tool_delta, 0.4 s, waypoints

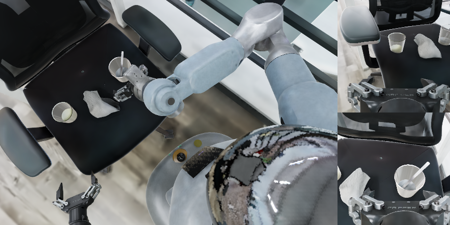R -162 808 295, -49 76 43, 63 -2 77, 103. L -307 817 -40, -31 58 76, 93 0 38, 104. Camera 1385, 0 98 21, 100 0 0

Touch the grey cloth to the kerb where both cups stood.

R513410497519457470501
